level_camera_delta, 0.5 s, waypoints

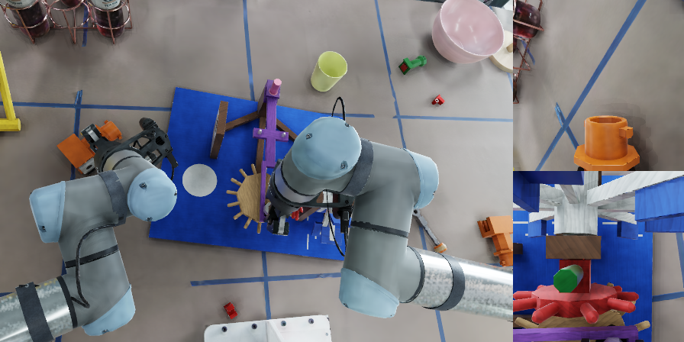R 182 731 195, 0 100 0, -8 0 -100, 43. L -171 817 337, -45 71 55, 53 70 -47, 39. Camera 850, 19 92 34, 98 -20 0

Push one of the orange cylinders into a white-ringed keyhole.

R508435500500500499500 L502475500500502500461
